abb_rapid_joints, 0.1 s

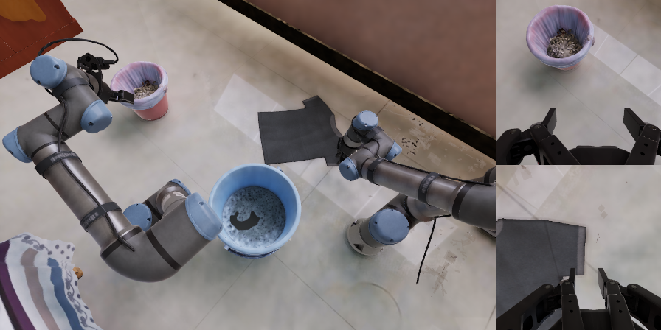R joints -54 -80 -141 -49 90 124, 338 -364 78, 0 0 -100, -100 -3 0, 32. L joints -46 -54 -111 -85 71 40, 374 507 426, 46 -1 -89, -1 -100 1, 88. Camera -203 29 1126, 43 2 -90, 3 -100 -1
T_ROB_R: MoveAbsJ [-53.7,-80.0,-141.1,-48.9,89.6,123.7], vmax, fine, tool0;
T_ROB_R: g_MoveTo 32.3;
T_ROB_L: MoveAbsJ [-45.9,-54.4,-110.8,-85.0,70.8,40.3], vmax, fine, tool0;
T_ROB_L: g_MoveTo 87.6;

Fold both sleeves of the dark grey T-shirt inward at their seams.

T_ROB_R: MoveAbsJ [-55.1,-86.2,-143.2,-40.9,89.8,124.3], vmax, fine, tool0;
